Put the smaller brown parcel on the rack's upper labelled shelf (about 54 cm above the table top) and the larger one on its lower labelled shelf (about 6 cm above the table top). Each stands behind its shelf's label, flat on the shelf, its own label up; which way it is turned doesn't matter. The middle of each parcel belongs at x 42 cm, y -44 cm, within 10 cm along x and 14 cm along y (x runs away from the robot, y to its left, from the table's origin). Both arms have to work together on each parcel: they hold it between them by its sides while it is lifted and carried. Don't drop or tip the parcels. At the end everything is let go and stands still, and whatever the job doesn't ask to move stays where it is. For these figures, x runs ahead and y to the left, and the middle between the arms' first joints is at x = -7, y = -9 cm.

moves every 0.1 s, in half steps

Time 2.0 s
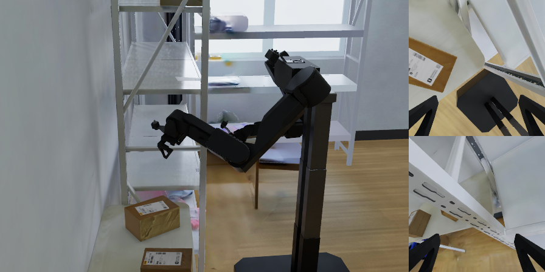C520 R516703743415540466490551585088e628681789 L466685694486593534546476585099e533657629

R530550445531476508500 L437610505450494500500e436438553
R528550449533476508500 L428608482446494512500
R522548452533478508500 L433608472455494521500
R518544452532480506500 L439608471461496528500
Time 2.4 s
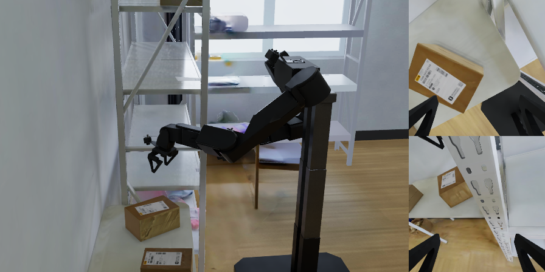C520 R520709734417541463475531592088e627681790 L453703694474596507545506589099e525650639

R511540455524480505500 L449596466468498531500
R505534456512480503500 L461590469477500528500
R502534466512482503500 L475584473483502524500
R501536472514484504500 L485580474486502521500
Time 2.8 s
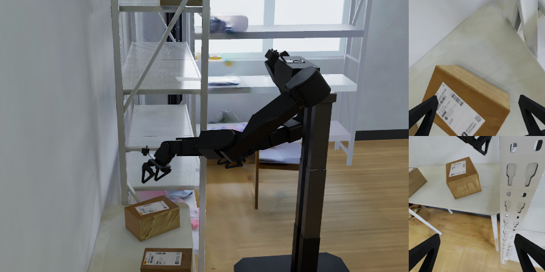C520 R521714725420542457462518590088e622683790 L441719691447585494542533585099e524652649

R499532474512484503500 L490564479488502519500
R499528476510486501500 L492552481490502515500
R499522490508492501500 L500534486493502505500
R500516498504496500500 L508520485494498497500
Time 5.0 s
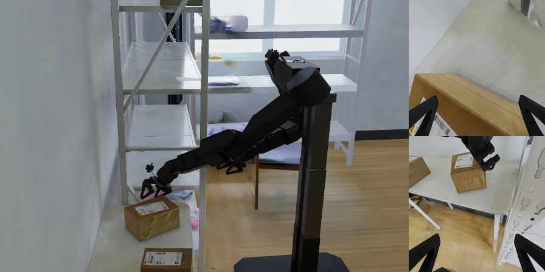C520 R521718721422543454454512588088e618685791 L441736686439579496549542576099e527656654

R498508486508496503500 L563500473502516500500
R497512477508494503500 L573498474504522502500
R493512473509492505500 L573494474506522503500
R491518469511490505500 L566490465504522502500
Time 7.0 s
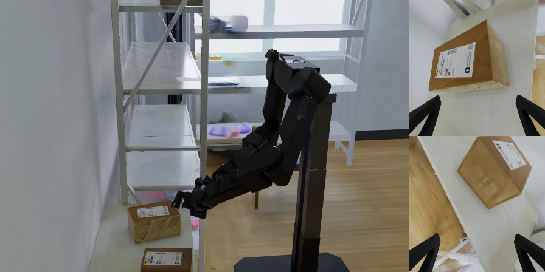C520 R494741690432553450427443538088e570692774 L479727644441558557579556525092e558648591

R453520454520486504500 L491564420491526511500
R451518456522486504500 L481574433485522506500
R451518456522484502500 L466566462485520506500
R448516460522484500500 L452540478489516509500
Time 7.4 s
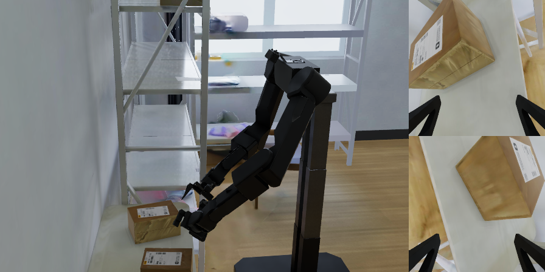C520 R484745684435560452426435519088e556688767 L480742635451559564580560506092e552652599

R446512464522486502500 L453532475489510507500
R451510466520486502500 L462526476487508505500
R457510469518486498500 L466520480488506503500
R479506475510492499500 L469500488494504503500
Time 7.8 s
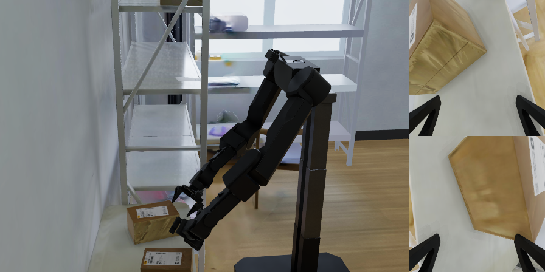C520 R473747681439566456426433502088e543683761 L478750633456562564579561496092e545656609

R494500481 L469488488496498504500
R510498479 L475480491
R513498477 L477480493
R513498477 L476480495
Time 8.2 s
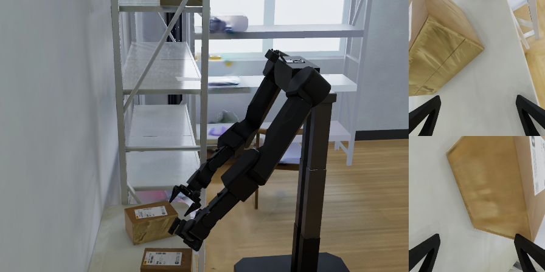C520 R472747681439566457426432501088e541682759 L477750632455563564579561495092e544656611

R513498477 L476480495
R512498481 L483486494
R509500491 L492494499
R504500496
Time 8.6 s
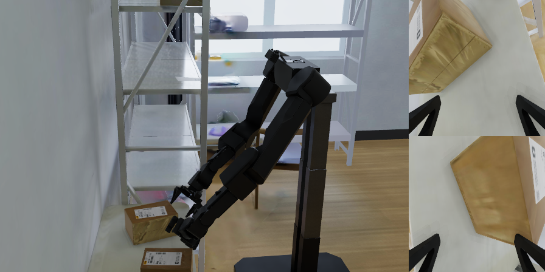C520 R473747679439566456426433501088e542682758 L475748631454563563578562495092e543655611

hold
hold
hold
R498498516498506498500
R498498534500512498500
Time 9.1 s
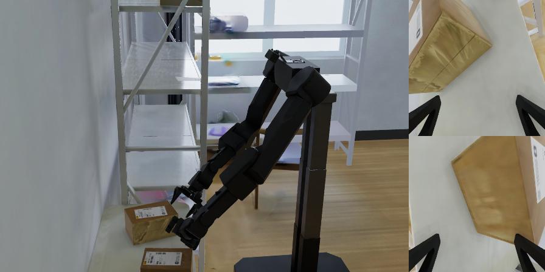C520 R473747679439566456426433501088e542682758 L475748631454563563578562495092e543655611

R492498537500522496500
R478496536500528496500
R461496524500530498500
R455498507498528496500 L500500498500498500500
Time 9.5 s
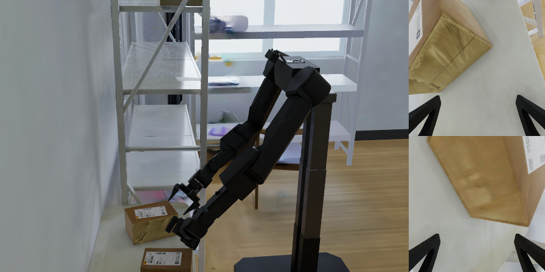C520 R470747685433568469426434515088e544683757 L475748632454563563578562495092e543655611

R459504485499518494500 L502500496502496500500
R452496482500512498500 L504500496502494500500
R476500485502506498500 L509502495502492500500
R504504478502498496500 L512502503504492500500
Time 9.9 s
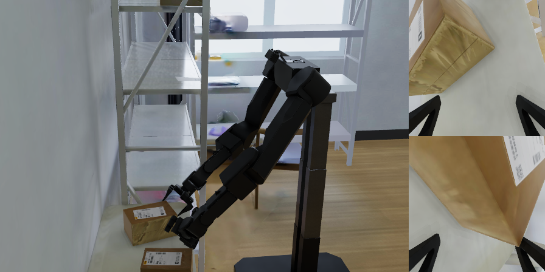C520 R464746681432568474427435520088e540680749 L473748632451562561578563498092e543655611

R525506471504486496500e491492495 L516506500504492498500
R532508467506478497500e488492501 L524512501504490496500
R529506473508472499500 L525516507504490496500
R522508484508474499500 L528514517506492497500
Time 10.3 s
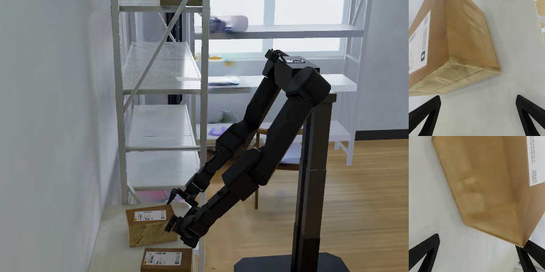C520 R470748673438571466423436507089e538679748 L473748633447561558577563504092e545656608

R513502487508476501500 L522512519504492496500
R505498494508476501500 L522510519504494496500
R496494498508478503500 L521508512504494496500
R494492499506482505500 L523508515506498497500
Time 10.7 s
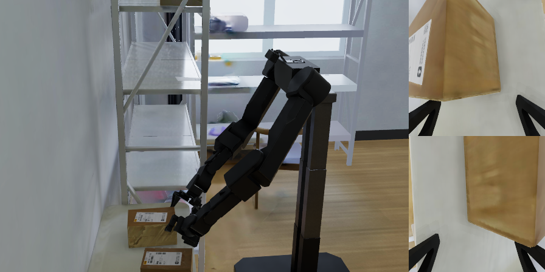C520 R474749670444573461422437493089e536677748 L473748634444562555577563507092e547656607

R493492493502490502500 L519510526506500497500
R491492491e481484494 L516510538
R506494499498502502500e497498510 L530510540504508498500
R524492503494502503500 L541508543506516497500
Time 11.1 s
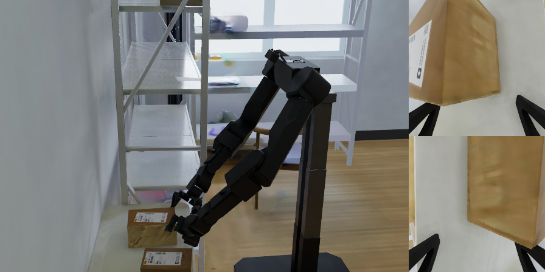C520 R475749670445573460423437490089e535677749 L473748634444562555577563508092e548656606

R550492504486506500500 L557508547506522497500
R568492504482506498500 L561508547504526496500
R562490503480506498500 L561510545506526497500
R548488503484506500500 L556512543504522496500
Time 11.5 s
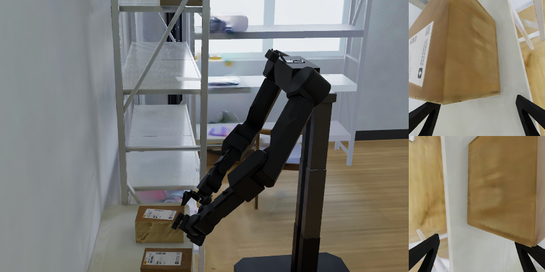C520 R486749672442570457423436499089e544683756 L480748637452562562578563498092e549655603

R525490513490502499500 L541512525504514496500
R510488519494500499500 L531510508504508496500
R489490525 L515512494502504496500
R481492530e487492529 L506514481
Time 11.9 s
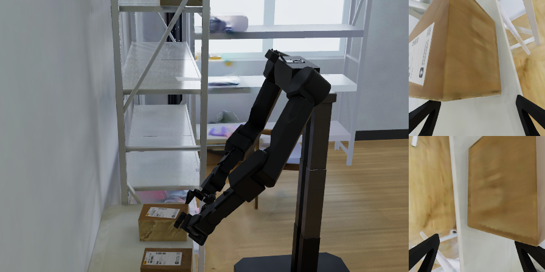C520 R489749674443569455422437502089e546684760 L482747638455560566578563496092e549655604

R463496528e474484517 L482514478
R445496528 L466510484
R423492523 L451500488
R423498522 L453494489
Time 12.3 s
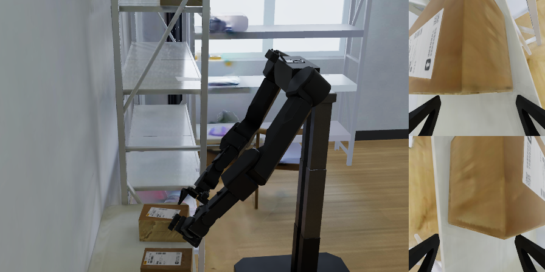C520 R482747676443567453423436502089e542682761 L477748637456560567578562496092e544656610

R449504522 L475500487
R477500507 L496506485
R496500500 L507506489
L507504493
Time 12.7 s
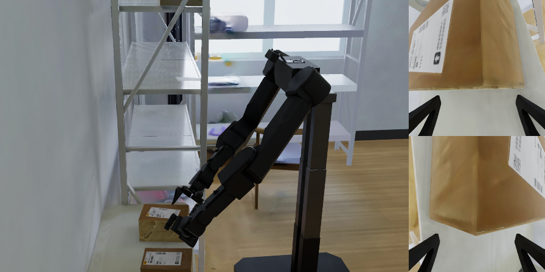C520 R475747678442567455424435501089e538680760 L473748636455560566578562496092e541656614

R496502504 L507504495
R496502504 L506504497
R496500504 L504504498
L504502498
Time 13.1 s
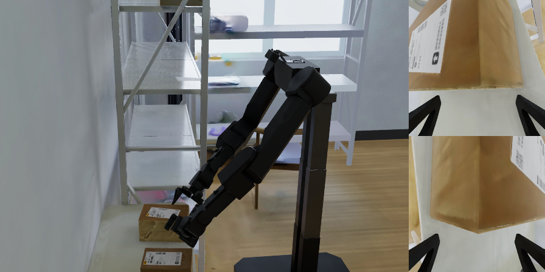C520 R475748678442568455423436502089e538679759 L474748636456561566578562495092e541656614

L504502498
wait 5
R491502493 L492504501
R479504488504500500500 L482506502500498500500
R476502479506502501500 L481508504496494500500
R477496471506502503500 L482500518498494502500
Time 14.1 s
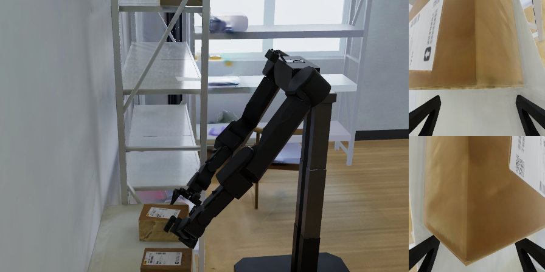C520 R473748675443569456423437502089e536678755 L473750636456562564579561496092e540657617

R491500475 L488492521
R496502481 L493490529
R498500486 L495492530
R498498480 L496490534506502503500
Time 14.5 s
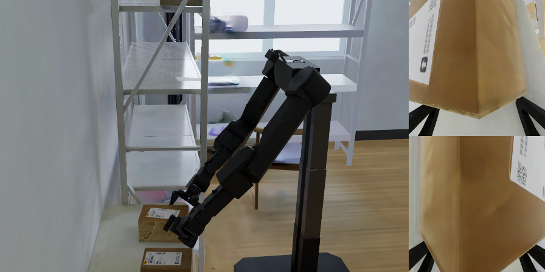C520 R472749673442570459422437502089e535677751 L472750637454564562579561495092e540657616

R500490482 L499488524
R504486484 L503484525506502501500
R508478485 L503478527508504501500
R510472487498496504500 L505474529508504501500
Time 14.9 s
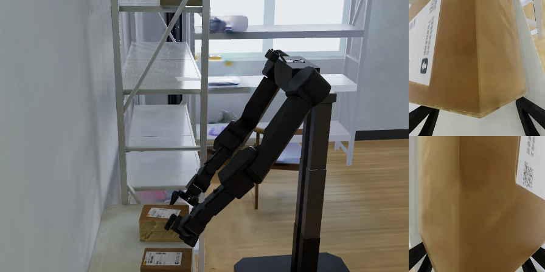C520 R472750673442572461422438501089e535677750 L473750638455565562579560494092e541656613

R509464489496494504500e495498526 L505472527508502503500
R509462491496496504500e495498530 L506466533510502503500
R515460496497494508500 L512464540510502503500
R521460496495494506500 L519464542510504503500
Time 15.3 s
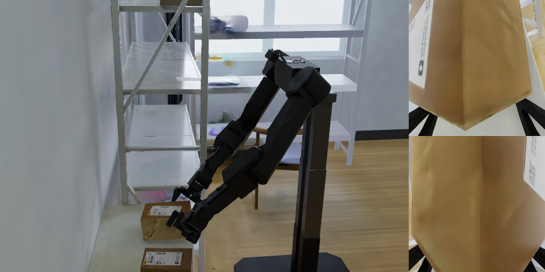C520 R475745674442571460422437501089e535677755 L475745638454565561579561495092e545653606

R531462495494494503500 L525466545510504501500
R532468498496494504500 L530472542510504501500
R521474492496494504500 L522482537510504501500
R511480489496496504500 L510490533510502501500
